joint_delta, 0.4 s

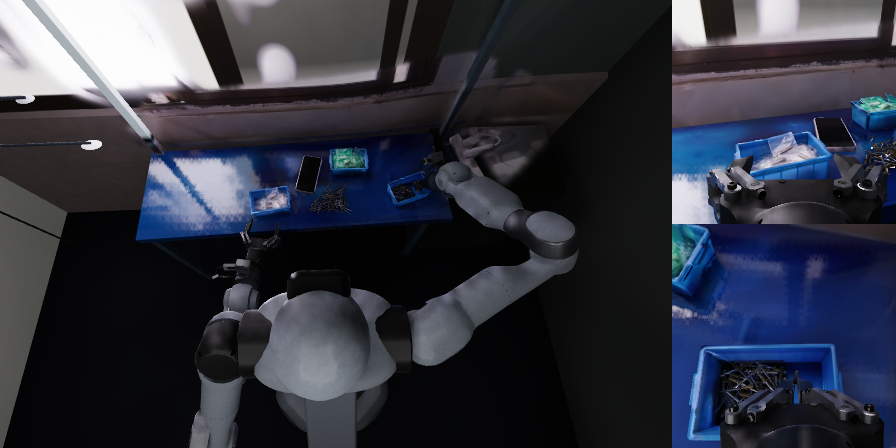R joints 43 31 -104 87 104 -34 0, 575 -353 36, 41 14 -90, 31 -95 -1, 6. L joints 101 -77 -34 -130 -10 15 2, 416 205 106, 95 -16 -25, -17 -98 -1, 90. Camera -39 -19 1201, 37 -2 -93, -4 -100 0

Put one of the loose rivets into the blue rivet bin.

R520516455495501529484494
